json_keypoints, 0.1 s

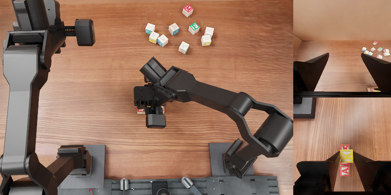R 197 37 59, -1 44 -90, 100 2 -1, 30. L 350 251 314, 76 -1 -65, -2 -100 0, 86. Camera -49 32 894, 31 0 -95, -2 -100 -1
{"right": {"points": [198.6, -15.6, 166.8, 171.8, 36.3, 59.0, 222.2, 37.3, 58.7]}, "left": {"points": [258.3, 252.2, 392.2, 348.9, 197.6, 314.5, 350.5, 303.6, 314.2]}}

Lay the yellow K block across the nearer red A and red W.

{"right": {"points": [198.4, -15.5, 165.8, 164.8, 36.4, 58.0, 229.2, 37.3, 57.6]}, "left": {"points": [258.3, 252.2, 392.2, 348.9, 197.6, 314.6, 350.5, 303.6, 314.3]}}
